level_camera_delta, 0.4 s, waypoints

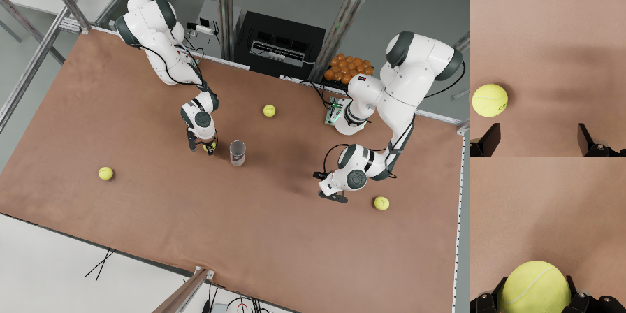R -141 1385 478, -2 100 1, -24 -1 97, 68. L 438 1273 273, 2 98 21, -96 -3 26, 89. Camera 1433, 0 96 29, 100 0 0

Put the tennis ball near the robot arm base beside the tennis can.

R505521493499500498460 L571526479502502497501
